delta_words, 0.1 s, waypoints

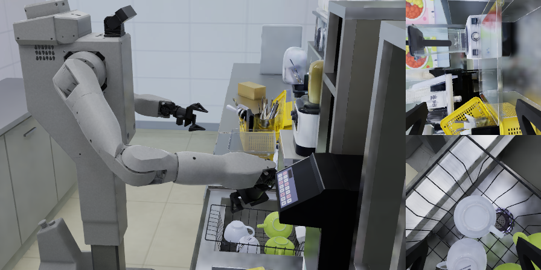R 145 806 1449, -33 85 41, 82 4 57, 89. L 7 685 2085, 88 14 -46, -13 99 5, 89. Base. Head 0 55. Camera 915, 0 34 94, 100 0 0

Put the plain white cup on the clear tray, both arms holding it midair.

R left 6 down 34 away 4 ccw 1 tipleft 1 L down 1 tipaway 0 B500500500
